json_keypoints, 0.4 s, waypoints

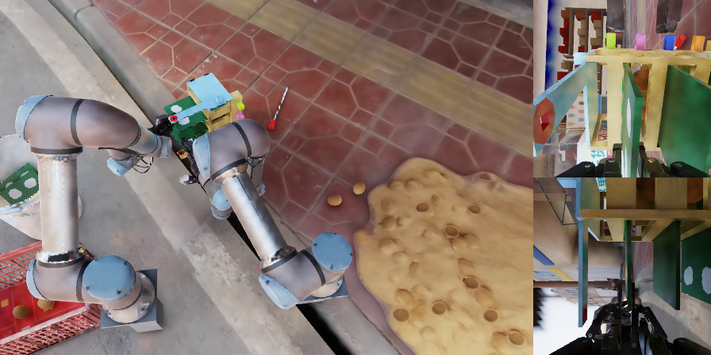R 565 114 361, 90 44 -1, -1 0 -100, 22. L 693 149 360, 72 -69 -2, -2 0 -100, 18. Camera -335 -2 1546, 51 -13 -85, -14 -99 6
{"right": {"points": [457.6, 60.9, 361.6, 565.5, 113.8, 381.9, 565.2, 113.7, 339.9]}, "left": {"points": [606.1, 231.9, 362.5, 692.5, 149.2, 341.4, 693.4, 149.2, 379.4]}}

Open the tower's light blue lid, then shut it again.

{"right": {"points": [457.7, 60.8, 361.7, 565.5, 113.8, 382.0, 565.3, 113.7, 340.0]}, "left": {"points": [554.2, 284.9, 364.0, 641.0, 201.8, 341.1, 638.1, 199.4, 388.9]}}
